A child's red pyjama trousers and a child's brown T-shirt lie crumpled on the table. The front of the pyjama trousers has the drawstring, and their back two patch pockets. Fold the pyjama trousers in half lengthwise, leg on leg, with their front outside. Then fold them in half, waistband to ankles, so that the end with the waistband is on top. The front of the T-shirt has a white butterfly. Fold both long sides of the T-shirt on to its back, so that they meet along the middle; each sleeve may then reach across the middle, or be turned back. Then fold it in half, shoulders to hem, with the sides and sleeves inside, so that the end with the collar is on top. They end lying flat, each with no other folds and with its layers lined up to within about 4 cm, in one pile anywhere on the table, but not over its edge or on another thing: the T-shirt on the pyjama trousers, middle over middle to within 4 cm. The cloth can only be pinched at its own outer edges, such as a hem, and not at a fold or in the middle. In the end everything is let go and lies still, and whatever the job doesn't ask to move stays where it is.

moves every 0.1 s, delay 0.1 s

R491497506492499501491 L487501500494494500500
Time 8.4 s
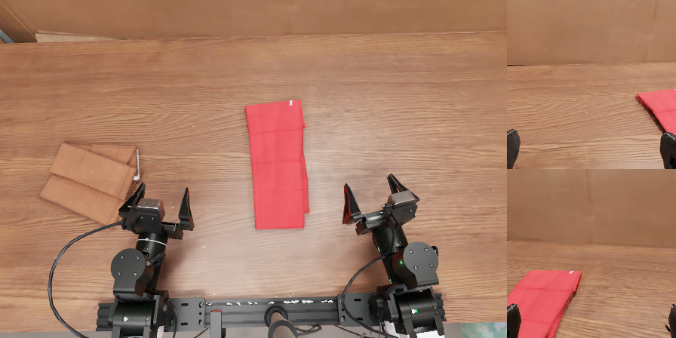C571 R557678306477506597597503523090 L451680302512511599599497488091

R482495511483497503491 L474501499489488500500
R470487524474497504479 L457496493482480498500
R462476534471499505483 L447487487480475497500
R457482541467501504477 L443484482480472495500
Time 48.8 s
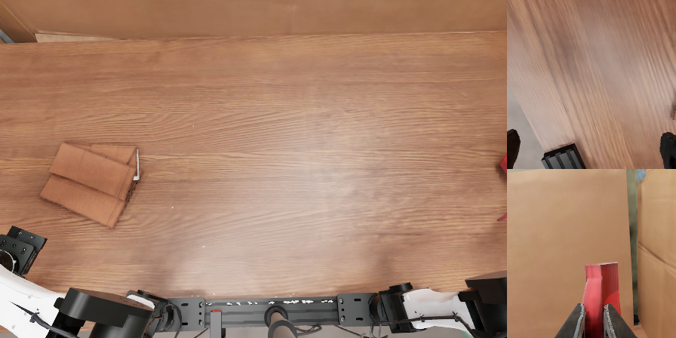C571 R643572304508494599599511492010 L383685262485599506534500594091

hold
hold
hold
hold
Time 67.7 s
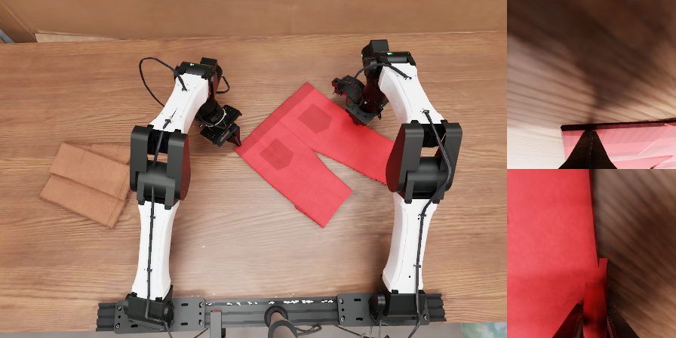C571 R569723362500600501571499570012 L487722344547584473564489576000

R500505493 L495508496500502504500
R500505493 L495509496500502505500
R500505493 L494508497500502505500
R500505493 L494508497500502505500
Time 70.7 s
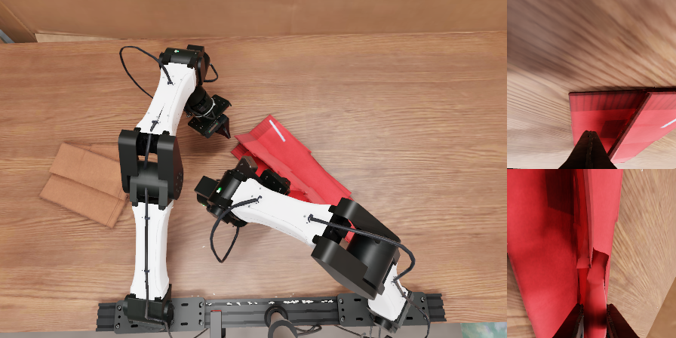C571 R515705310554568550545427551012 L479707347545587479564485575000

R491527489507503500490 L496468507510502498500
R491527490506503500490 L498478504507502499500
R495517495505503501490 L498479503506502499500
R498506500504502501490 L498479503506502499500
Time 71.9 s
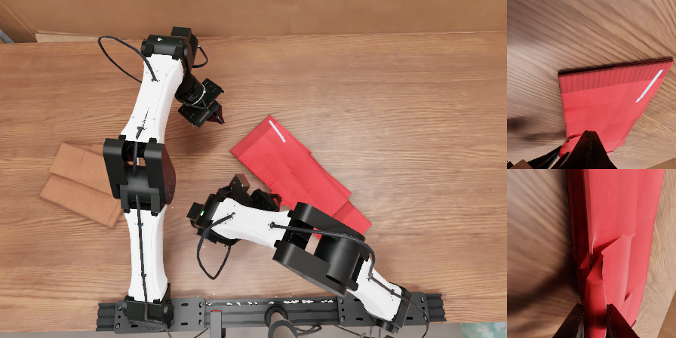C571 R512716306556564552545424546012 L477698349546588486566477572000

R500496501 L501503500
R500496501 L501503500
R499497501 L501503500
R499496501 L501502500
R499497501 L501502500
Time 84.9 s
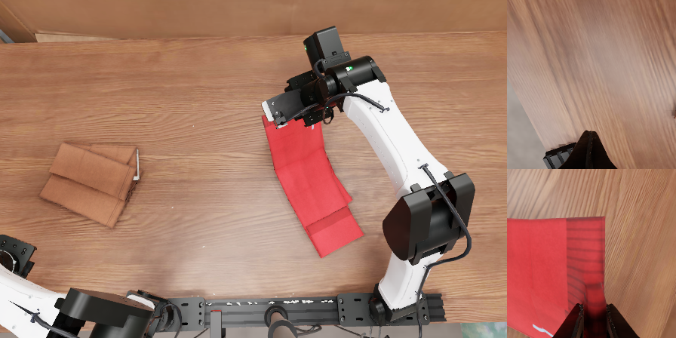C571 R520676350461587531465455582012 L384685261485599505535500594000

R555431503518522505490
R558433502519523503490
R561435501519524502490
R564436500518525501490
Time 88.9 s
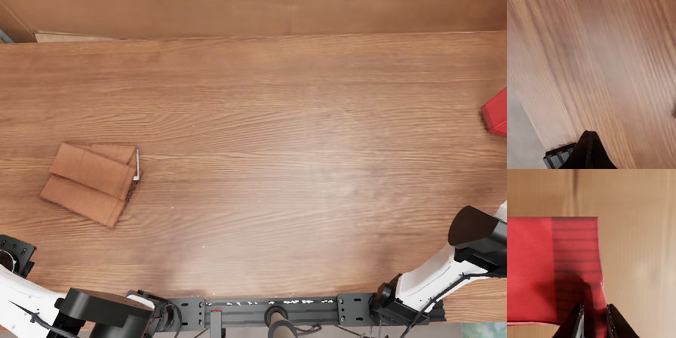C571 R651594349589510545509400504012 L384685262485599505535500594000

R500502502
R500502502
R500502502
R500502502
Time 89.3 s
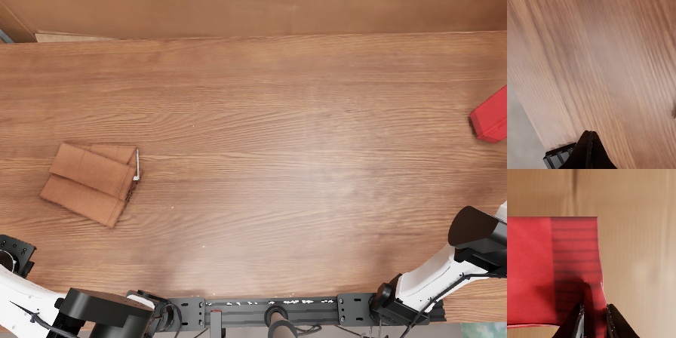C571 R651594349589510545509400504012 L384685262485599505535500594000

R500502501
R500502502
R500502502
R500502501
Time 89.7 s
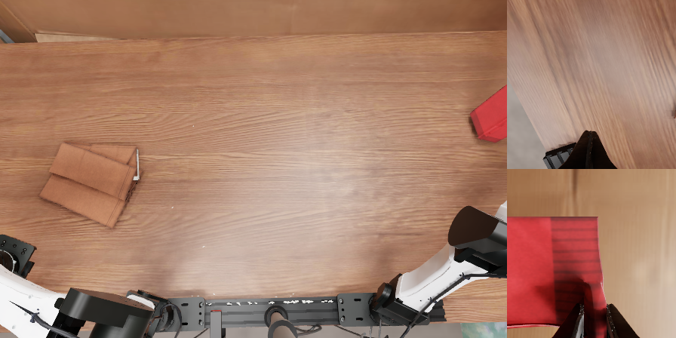C571 R651594349589510545509400504012 L384685262485599505535500594000

hold
R500502501
R500502501
R500502501
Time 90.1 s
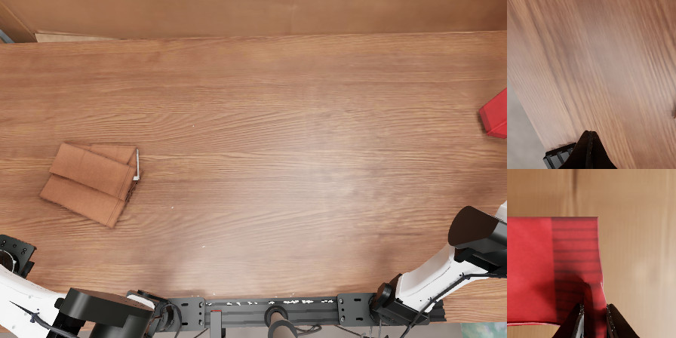C571 R651594349589510545509400504012 L384685262485599505535500594000

R500502501
R500502501
hold
hold
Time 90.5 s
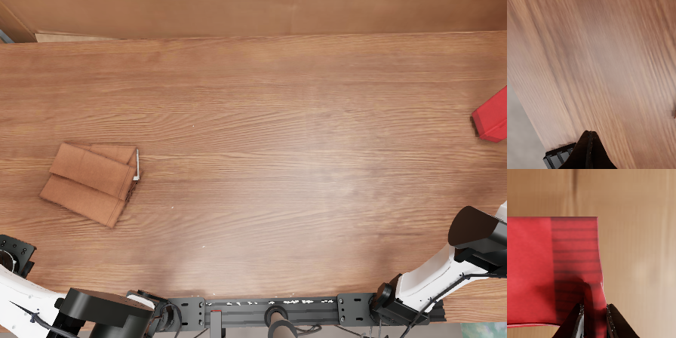C571 R651594349589510545509400504012 L384685262485599505535500594000

hold
hold
hold
hold
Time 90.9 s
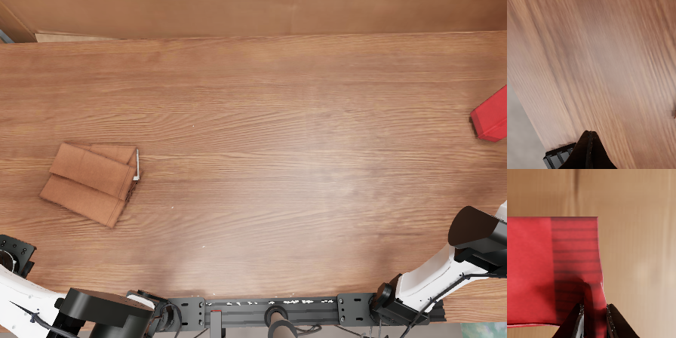C571 R651594349589510545509400504012 L384685262485599505535500594000

hold
hold
hold
hold
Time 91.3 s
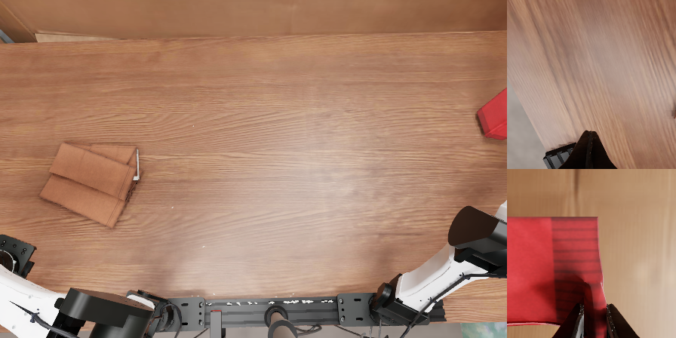C571 R651594349589510545509401504012 L384685262485599505535500594000

hold
hold
hold
hold
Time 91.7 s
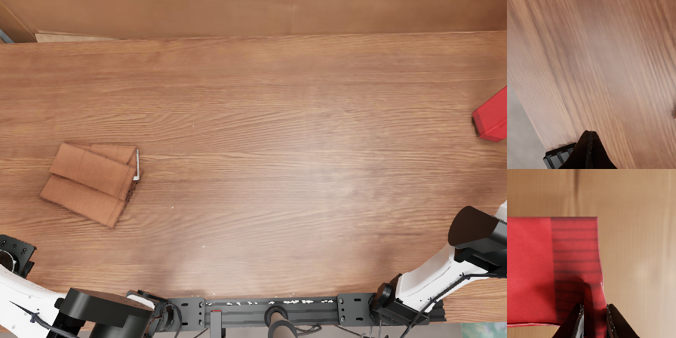C571 R651594349589510545509400504012 L384685262485599505535500594000

hold
hold
hold
hold
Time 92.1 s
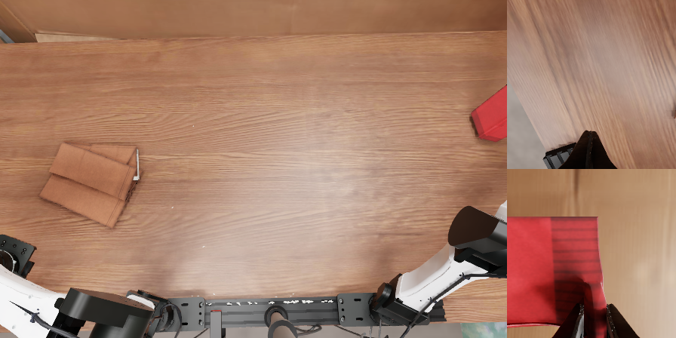C571 R651594349589510545509400504012 L384685262485599505535500594000

hold
hold
hold
hold
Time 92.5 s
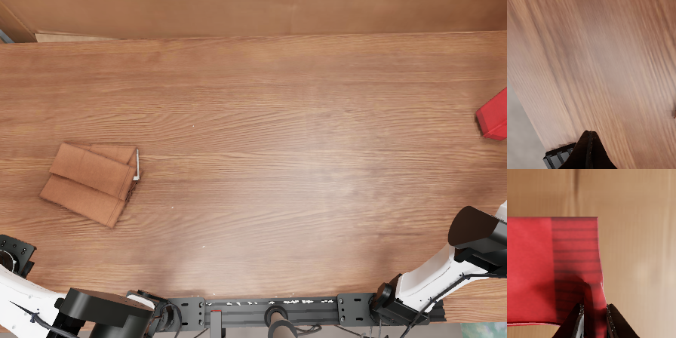C571 R651594349589510545509400504012 L384685262485599505535500594000

hold
hold
hold
hold
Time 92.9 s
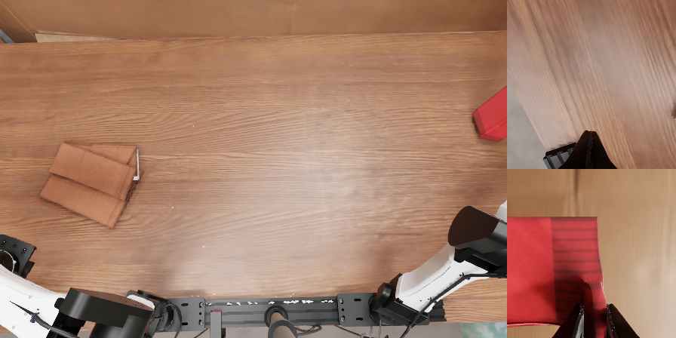C571 R651594349589510545509400504012 L384685262485599505535500594000

hold
hold
hold
hold
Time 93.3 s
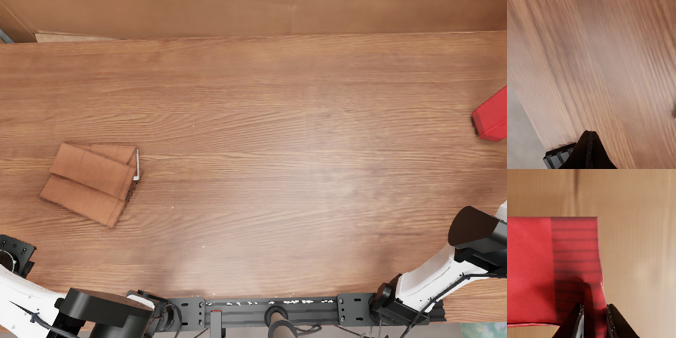C571 R651594349589510545509400504012 L384685262485599505535500594000

hold
hold
hold
hold
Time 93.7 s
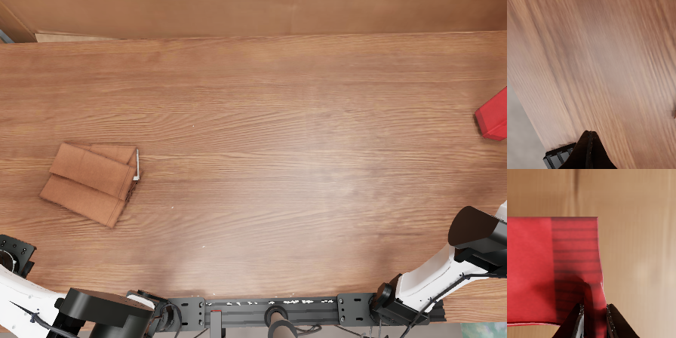C571 R651594349589510545509400504012 L384685262485599505535500594000

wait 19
R498500500502500501490
R496501499504500501490
R492501498506500502490
R489500495508500502490
R486498495510500502490
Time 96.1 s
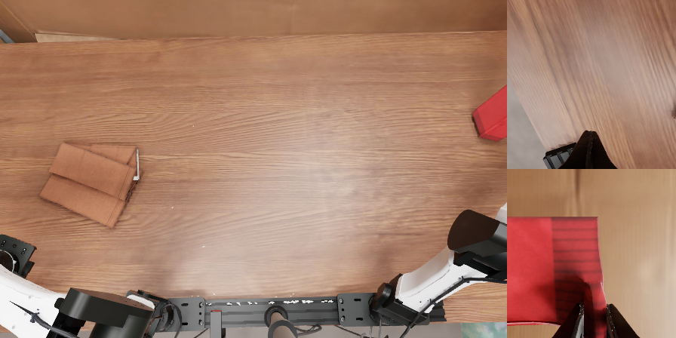C571 R650596349588509546511401499012 L384685262485599505535500594000

R484498496510500502490
R485500496510501502490
R486502496510501503490
R491502497506502502490
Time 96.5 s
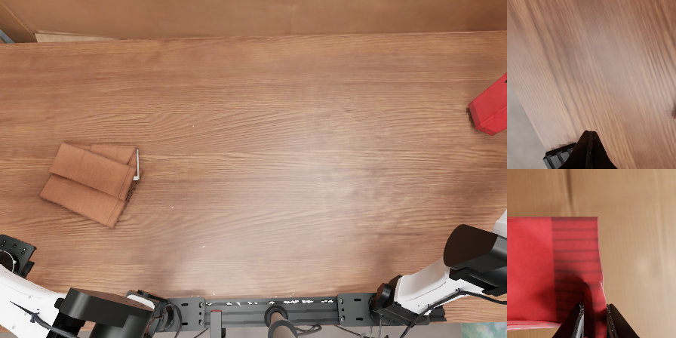C571 R645595348588505548512401489012 L384685262485599505535500594000

R495500498504502502490
R498499498
R498499498
R498500499
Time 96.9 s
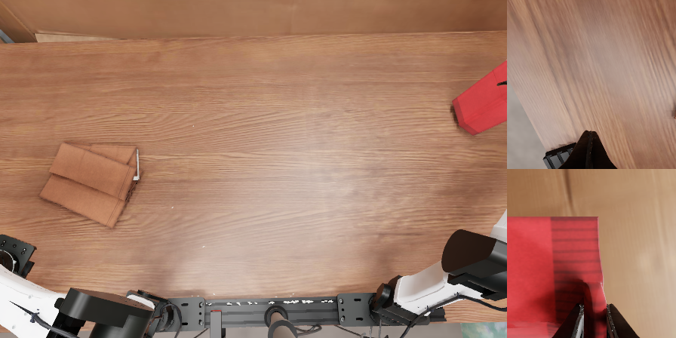C571 R645596347588505547514402485012 L384685262485599505535500594000

R498500499
hold
hold
hold
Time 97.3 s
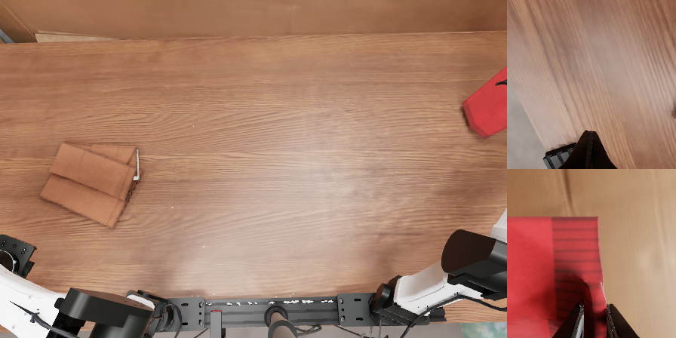C571 R644596347588505546514402485012 L384685262485599505535500594000

hold
hold
hold
hold
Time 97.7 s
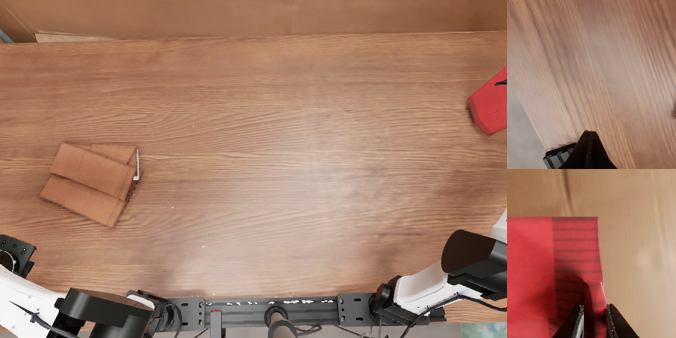C571 R644595347589505546513402484012 L384685262485599505535500594000

hold
hold
hold
hold
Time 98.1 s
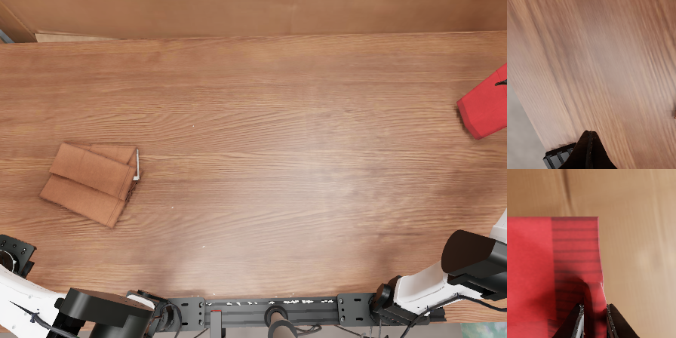C571 R644595347589505546514402484012 L384685262485599505535500594000

hold
hold
hold
hold
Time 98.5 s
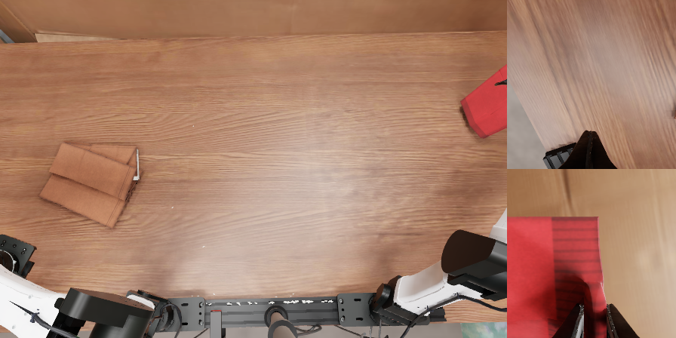C571 R644595347589505546514402484012 L384685262485599505535500594000

hold
hold
hold
hold
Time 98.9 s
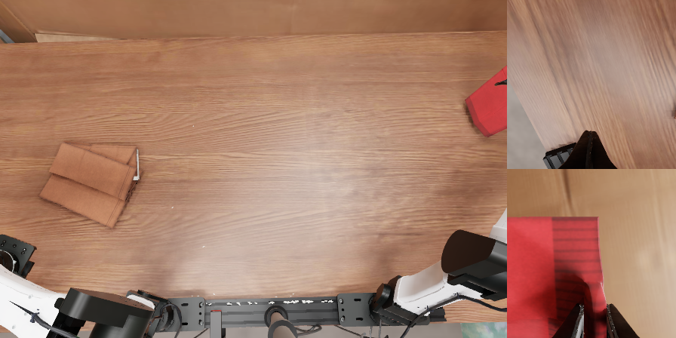C571 R644595347589505546514402484012 L384685262485599505535500594000

hold
hold
hold
hold
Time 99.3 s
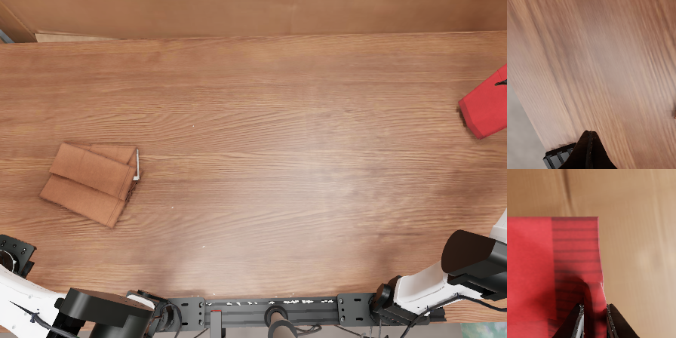C571 R644595347589505546514402484012 L384685262485599505535500594000

hold
hold
hold
hold
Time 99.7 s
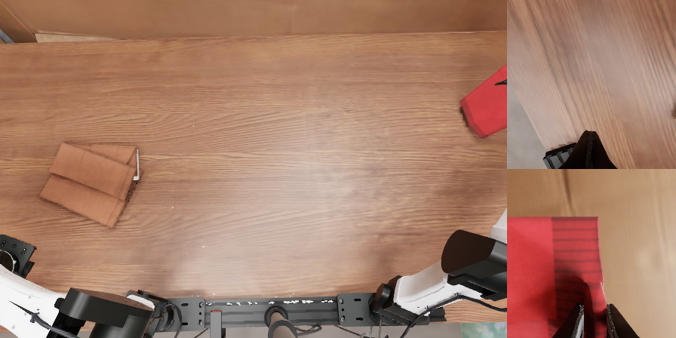C571 R644595347589505546514402485012 L384685262485599505535500594000

hold
hold
hold
hold
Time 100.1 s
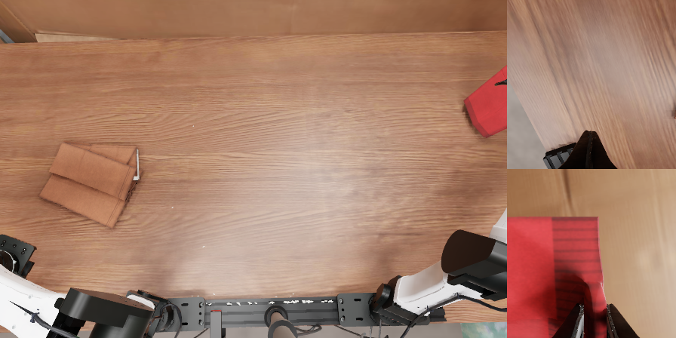C571 R644595347589505546514402485012 L383685262485599505535500594000

hold
hold
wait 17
R488505498497499503490
R476510496495499506490
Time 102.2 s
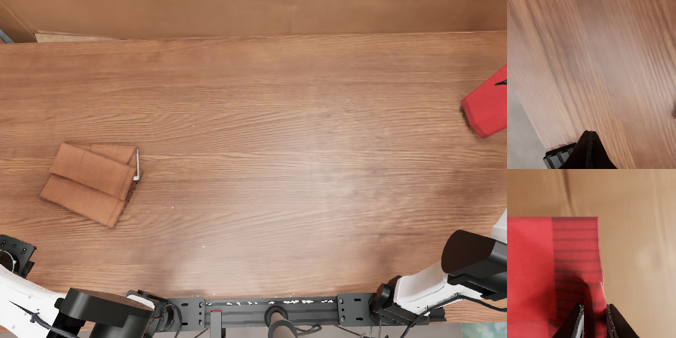C571 R643597347588508546515402488012 L383685262485599505535500594000

R461513493494498509490
R453512488496500511490
R451512485498501512490
R453510485501503512490
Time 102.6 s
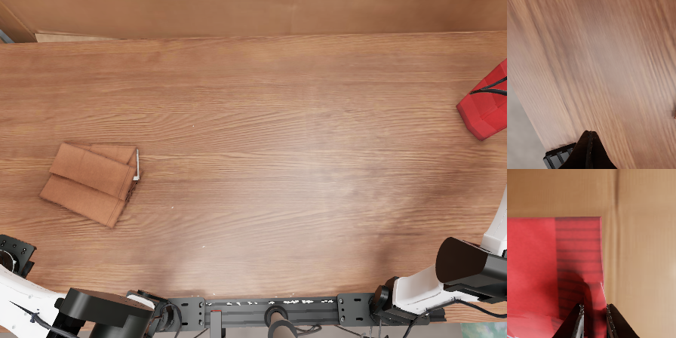C571 R627608346583528548528404507012 L383685262485599505535500594000

R456514485502504513490
R457516486504505513490
R458518487504506513490
R458520488505506513490
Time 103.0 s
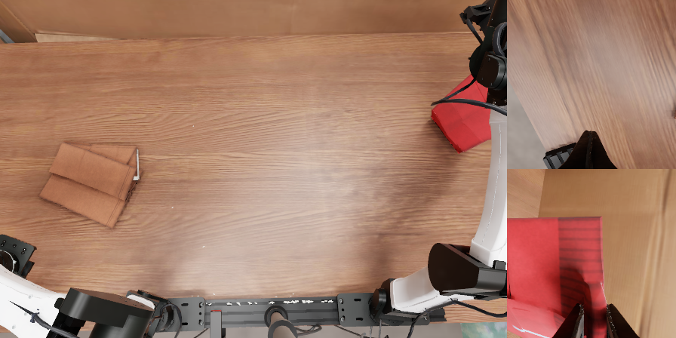C571 R609619341577546545542411519012 L383685262485599505535500594000

R459521491506506513490
R458526493505506513490
R458531493504506513490
R457537494503505514490
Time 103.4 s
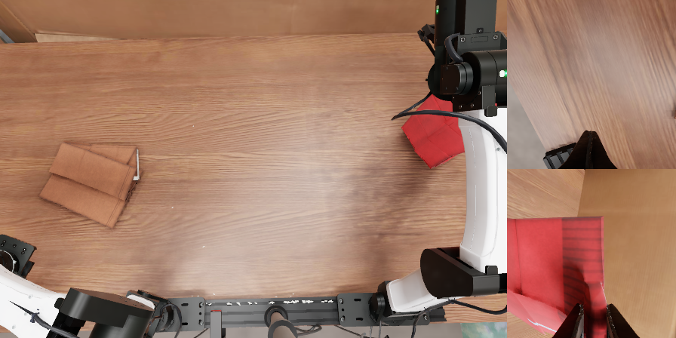C571 R593628336570557543554418520012 L383685262485599505535500594000

R456539494503504514490
R454538493504503515490
R453537491505502515490
R453537489504502514490
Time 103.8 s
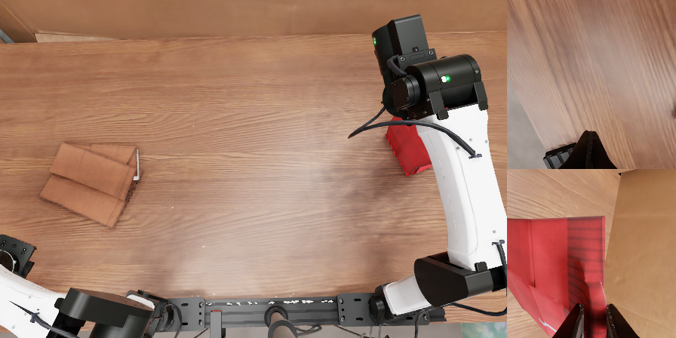C571 R577642333562566543564426521012 L383685262485599505535500594000

R453538490503503514490
R453538493503504514490
R453539493502505514490
R453540493500506513490
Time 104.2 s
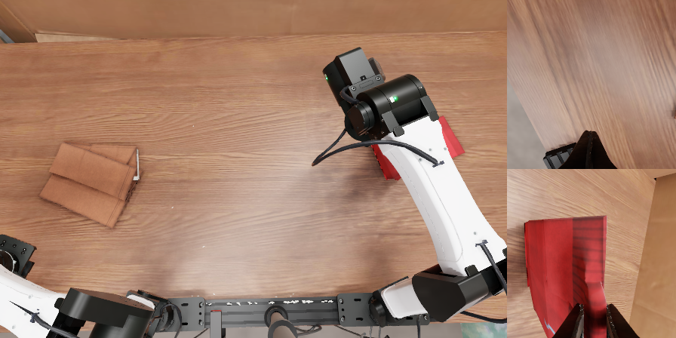C571 R561654329552574543573435522012 L383685262485599505535500594000

R453543494498506512490
R452548495496507511490
R451552495494507510490
R451552494493507510490
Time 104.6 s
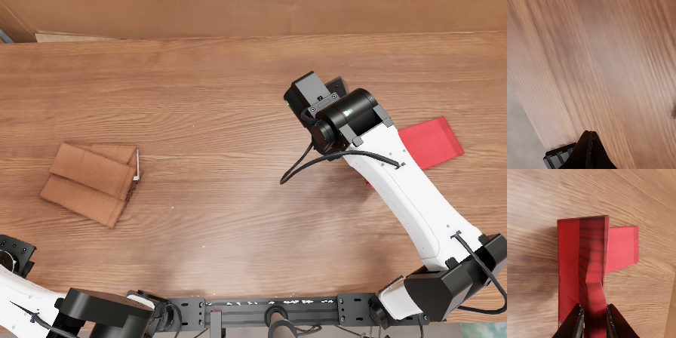C571 R546665325545580540580445522012 L383685262485599505535500594000

R467538497495506507490
R483524499497506504490
R494514502499504502490
R496511503
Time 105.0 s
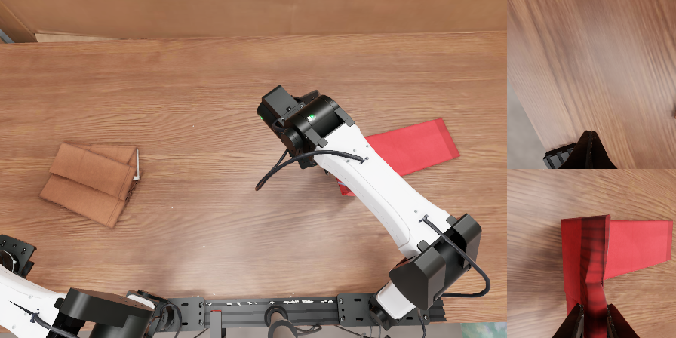C571 R538672324541584535585451520012 L383685262485599505535500594000

R497510503
R498510503
R498509503
R499507502
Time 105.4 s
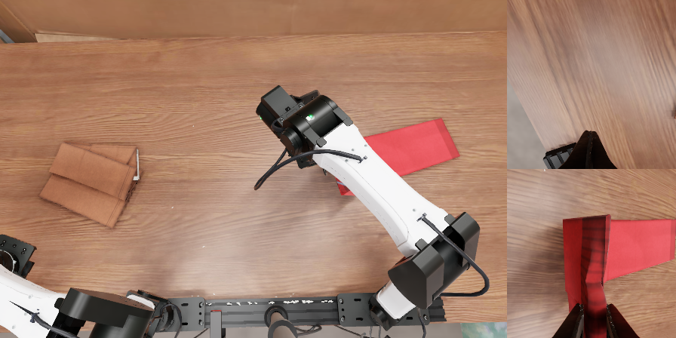C571 R537674324541584535585451519012 L383685262485599505535500594000

R500503501
hold
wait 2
R512495503499500501490
R524491507499499503490
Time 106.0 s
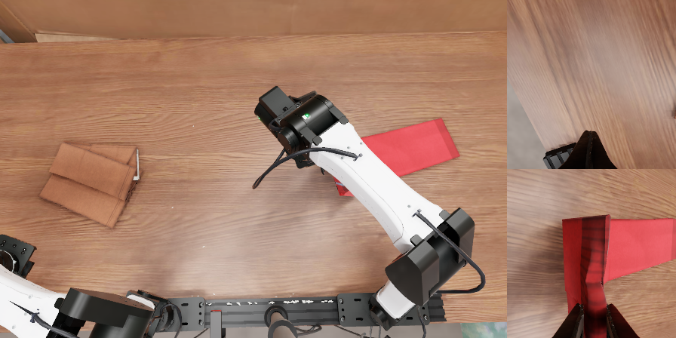C571 R538675325541585534585451519012 L383685262485599505535500594000

R542482511498498505490
R558472512498497507490
R563464512499494509490
R561464511499492509490
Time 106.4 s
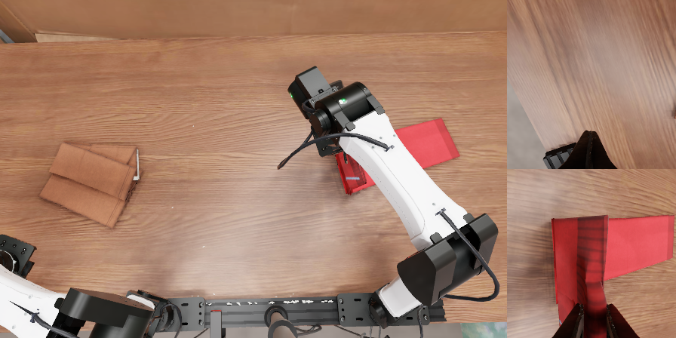C571 R554671330536588531589457517012 L383685262485599505535500594000

R557471512498490509490
R554473515499490510490
R554479516501490511490
R554484517501490512490
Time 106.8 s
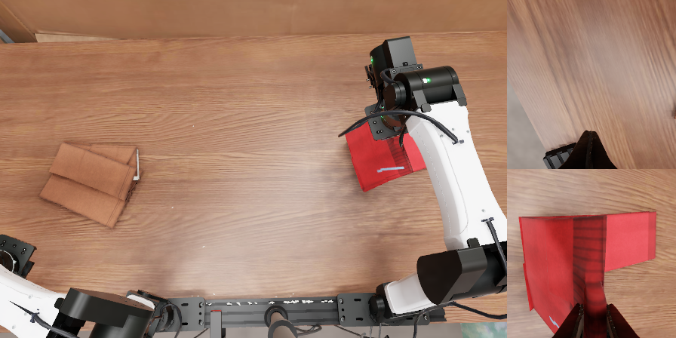C571 R575666334527592528593467518012 L383685262485599505535500594000

R554497517500490512490
R553506519499490512490
R550515519499491513490
R549518520500491514490
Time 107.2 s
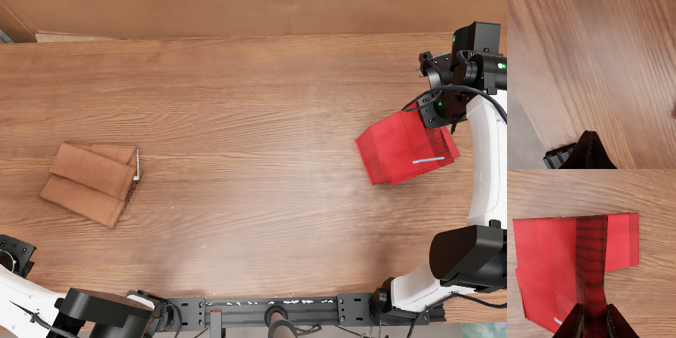C571 R596670339516596525596478520012 L383685262485599505535500594000

R546522519501492514490
R544525519502492514490
R540531518502493512490
R538535517503493511490
